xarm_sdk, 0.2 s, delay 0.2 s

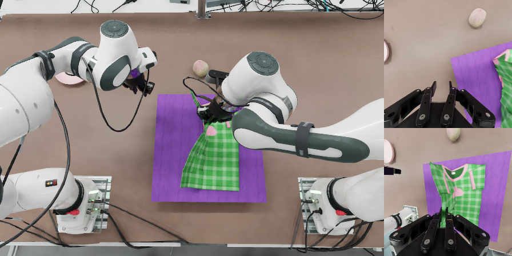R 239 -11 278, -1 30 -95, -6 -95 -30, 12. L 384 250 223, 2 3 -100, -29 -96 -3, 40. Camera -39 31 1042, 32 2 -95, 0 -100 -2
right.set_servo_cartesian([239.1, -11.4, 278.2, -162.6, 1.9, -3.1])
right.set_gripper_position(113)
left.set_servo_cartesian([383.9, 250.1, 222.6, -178.1, -0.4, -17.0])
left.set_gripper_position(379)

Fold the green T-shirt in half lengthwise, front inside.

right.set_servo_cartesian([241.1, -73.1, 268.0, -154.6, -0.6, -2.6])
right.set_gripper_position(1)
left.set_servo_cartesian([390.1, 200.6, 213.9, -180.1, 0.3, -28.0])
